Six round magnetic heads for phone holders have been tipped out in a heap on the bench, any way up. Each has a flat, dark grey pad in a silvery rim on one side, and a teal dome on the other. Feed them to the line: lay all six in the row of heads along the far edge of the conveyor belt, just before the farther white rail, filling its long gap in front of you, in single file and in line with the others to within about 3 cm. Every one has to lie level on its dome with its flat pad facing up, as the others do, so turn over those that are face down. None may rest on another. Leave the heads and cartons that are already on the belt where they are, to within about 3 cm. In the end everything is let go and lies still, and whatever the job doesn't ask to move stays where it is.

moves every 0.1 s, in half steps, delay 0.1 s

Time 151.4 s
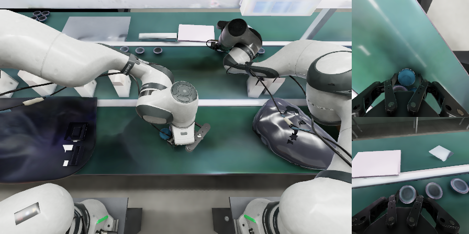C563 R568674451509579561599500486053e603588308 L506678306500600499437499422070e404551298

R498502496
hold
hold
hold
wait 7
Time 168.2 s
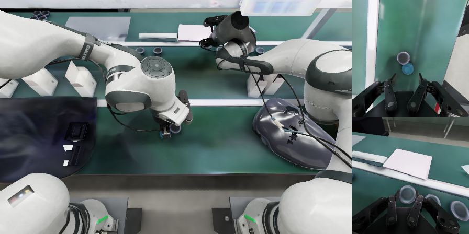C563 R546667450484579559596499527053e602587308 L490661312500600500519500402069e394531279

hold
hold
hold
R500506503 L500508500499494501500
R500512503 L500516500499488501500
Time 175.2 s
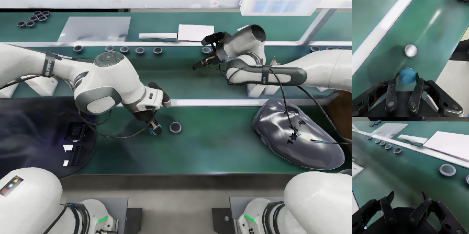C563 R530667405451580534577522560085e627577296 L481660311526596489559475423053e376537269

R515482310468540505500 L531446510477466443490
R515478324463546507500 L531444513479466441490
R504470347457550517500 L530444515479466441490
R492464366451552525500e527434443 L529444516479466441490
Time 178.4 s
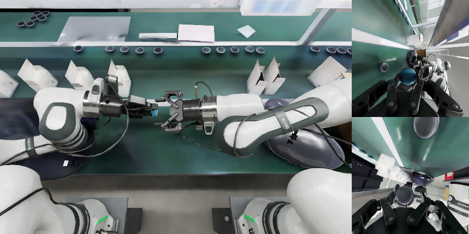C563 R480634317406532510500532405085e635573289 L484633319596528507529404494053e344585232

R500496517497506497500 L496504502
R499498510 L497504500
R497500506 L497506500
R499500501 L497506500
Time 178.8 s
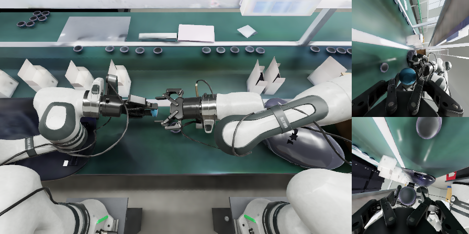C563 R480634319407533512498531405085e633571290 L484633319596528507529404494053e344585232

L497504500
hold
hold
hold
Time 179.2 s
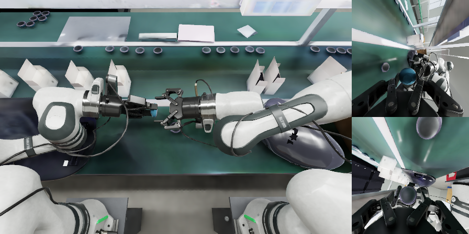C563 R480634320407534513498531405085e632569291 L484633319595529507530405494053e344584232

hold
hold
R501500496500500503460
R503500494500500503460
R503500494500500503460
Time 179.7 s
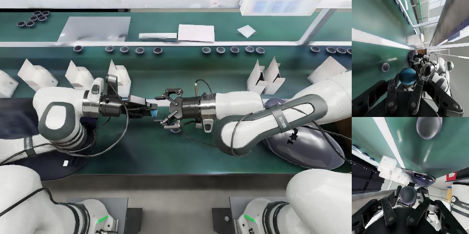C563 R480634319407534513498531405077e632569291 L484633319595530507530405494053e344584232

R503502494500500503460
R503502494499500501460
R503500497499500501460 L503500497
R503500497499500501460 L503500497
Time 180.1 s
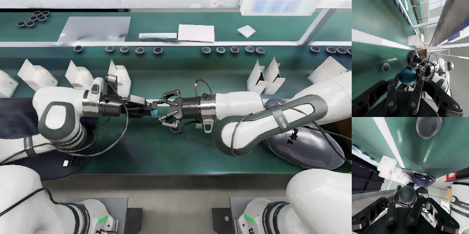C563 R480634319407534513499531405053e632569291 L483633319595530507530405494053e344584232

R503500497499500501460 L503500497
R503500497499500501460 L503500497
hold
hold
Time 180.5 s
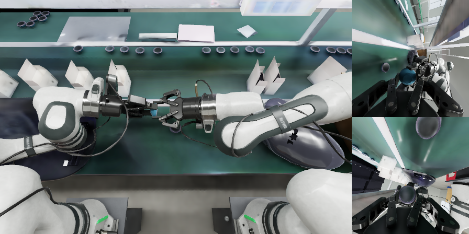C563 R480634319407534513498531405053e633569290 L484633319595530507530405494053e344584232

hold
L499500499500500500517
L499498499501500499517
L499498499501500499517
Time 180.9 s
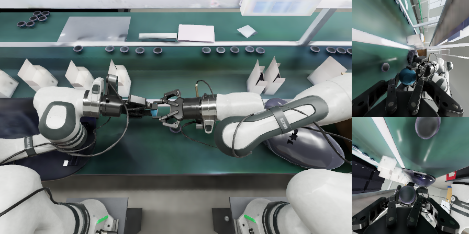C563 R480634319407533513498531405053e633570290 L484633319595530507530405494056e344584233

L499498499501500499511
R508504500
R520508499 Le500494500
R541516503504498498490 Le500492500
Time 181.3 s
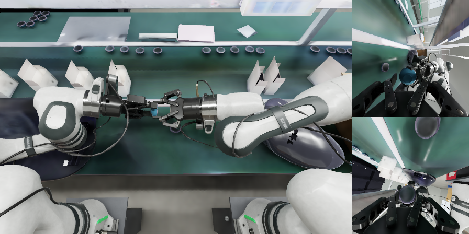C563 R481634319407533513498530405053e634571289 L484633319595530507530405494070e344584233

R558522506506496497490
R559526520520484491490
R550528531534472485490
R537532554552460477490
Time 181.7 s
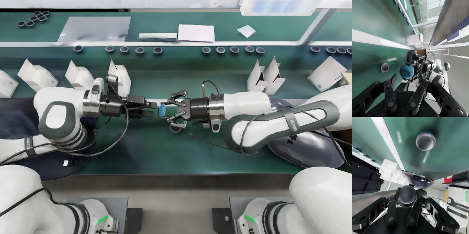C563 R488638320407536510503534406053e641573283 L484633319596529507529405493070e344584233

R526536574566450471490
R515536589573444467490
R511536593574440466490
R510536595575438464490 L499504499502504504500
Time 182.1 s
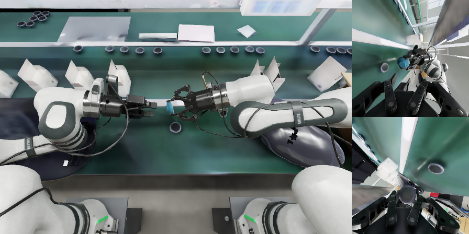C563 R495644328412548501530558424053e645575279 L484633319596528507529404494070e344584233

R507538595578438464490 L500506500506508506500
R504536592580438465490 L503512500512520508500
R501536589580438465490 L507520498516530512500
R501534586581438467490 L509526503520540516500e510480570
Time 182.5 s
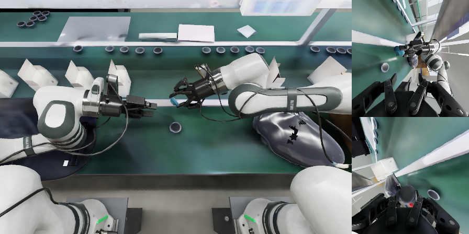C563 R498650340422563497559572463053e642575282 L484633318595530504530405489070e344583234

R502532585583438468490 L512532508523544519500e514476587
R506528583583436468490 L513536510525548521500
R509528580585436468490 L513538510525548521500
R511530582585438468490 L510538510526548519500
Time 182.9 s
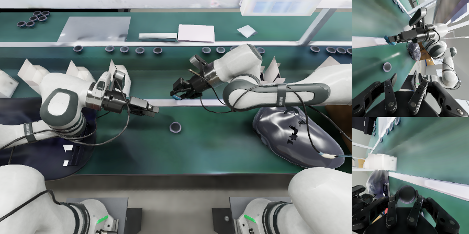C563 R500655350430572502572570506053e638575287 L485635317593536491532409474070e345580240

R512530580585438468490 L507540510527548521500
R509528583584440470490 L505542510527548521500e534470592
R507522589583442471490 L503544511527548523500e538468591
R503514605574456474490 L502546513529548525500
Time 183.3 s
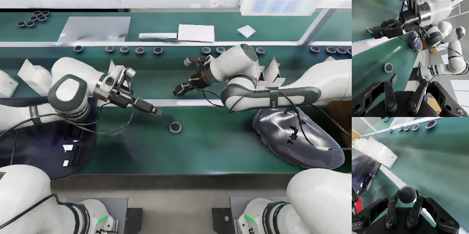C563 R504662361440578515570544556053e633574291 L488638316586545474529417452070e349577253

R499508617567466476490 L500548514530546523500
R497500640553486482490 L499550516533544523500
R493494659543502486490 L498550517535542522500
R491488681530520492490 L496550516536540520500
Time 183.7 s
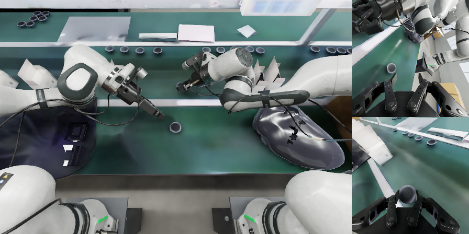C563 R507667376445578530565517574053e628574295 L490642316575556465523428434070e353573263

R487484694520534497490 L498550517537538519500
R488480701514538500490 L498552517539534517500
R493482702510538501490 L498552517540534516500
R505488695510532498490 L498552520543530513500
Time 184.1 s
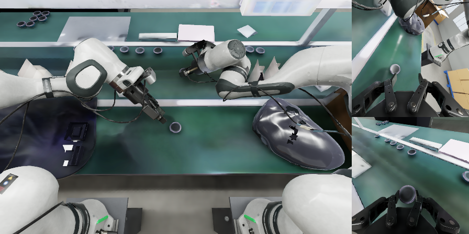C563 R511668401455577544577509563053e618576301 L491646316565567464513443419070e357570269

R515490685506526497490 L501552523546528510500
R519492666504518496490 L505550521548526507500
R520488654504512493490 L508552518551524504500
R512486633506506494490 L510554515550522503500
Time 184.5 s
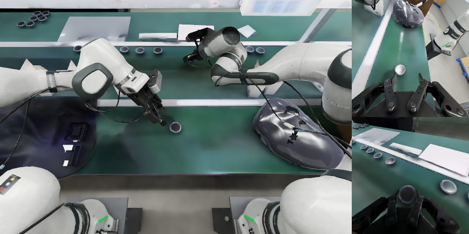C563 R519668426465578552586505551053e609583306 L492651317558576471501463407070e359568271

R506482619506504494490 L510554515551522501500
R495482598 L509550514545520502500
R489482584503500497490 L509546514542518502500
R482482566e423518515 L507538513531512502500
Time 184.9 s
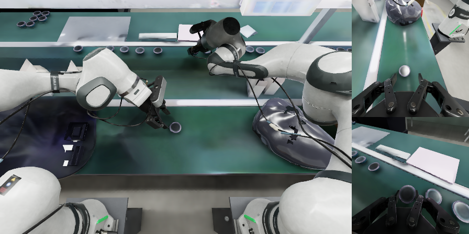C563 R526669441470579554588501547053e601589309 L494656318556581483489487401070e360566272

R477480550e431508512 L505530513524508501500
R471476536 L502524513516504501500
R468472528507496498490 L500520511511502503500
R467470521507496498490 L500518511506500503500
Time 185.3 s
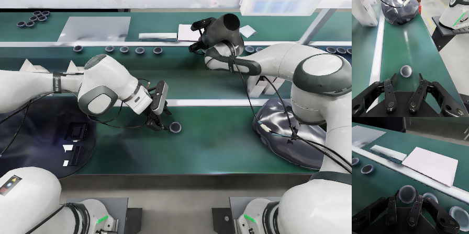C563 R528670446471580553589501546053e596591310 L495658318555583488484497401070e361565273

R468472516506496500490 L502516510
R468470516506496500490 L502516510
R468470516507496501490 L502516510
R471472514506496500490 L502514510
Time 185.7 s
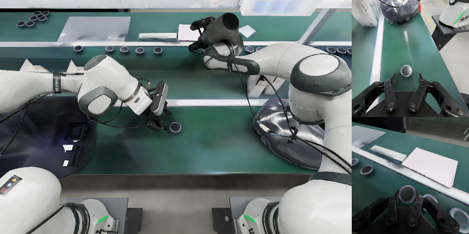C563 R527669447471579554589501546053e594592310 L495659318555583489483498401070e362564273

R480480509 L502510510
R493488504 L502506510
R503494503 L500502508
R507498498 L502500504
